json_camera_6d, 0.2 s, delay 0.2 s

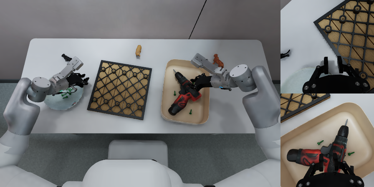R 250 -51 797, -42 0 91, 58 -77 26, 21. L -286 -82 850, 38 -28 88, 75 65 -12, 20. Camera 909, 1 -32 -95
{"right": {"position": [0.250, -0.051, 0.797], "rotation": [-0.698, -0.636, -0.328, 0.578, -0.772, 0.265], "gripper": 0.021}, "left": {"position": [-0.286, -0.082, 0.850], "rotation": [0.541, -0.708, -0.453, 0.752, 0.649, -0.117], "gripper": 0.020}}

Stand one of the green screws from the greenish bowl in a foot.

{"right": {"position": [0.250, -0.051, 0.797], "rotation": [-0.701, -0.637, -0.319, 0.579, -0.771, 0.266], "gripper": 0.020}, "left": {"position": [-0.370, -0.027, 0.841], "rotation": [0.554, -0.820, -0.145, 0.803, 0.572, -0.168], "gripper": 0.020}}
